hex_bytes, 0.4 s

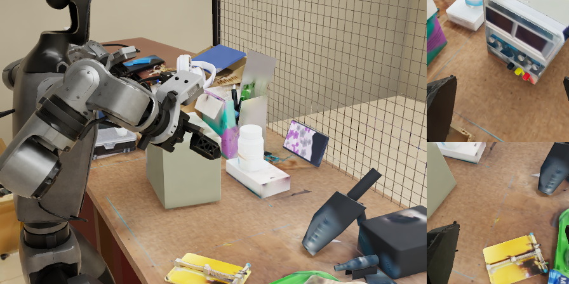R -26 312 748, 53 61 59, 72 3 -69, 80. L -186 375 1216, 72 52 -46, -54 -2 -84, 80. Camera 555, 0 38 93, 100 0 0

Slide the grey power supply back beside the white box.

8008008008008008000007CF7BDA3A5158649C1000
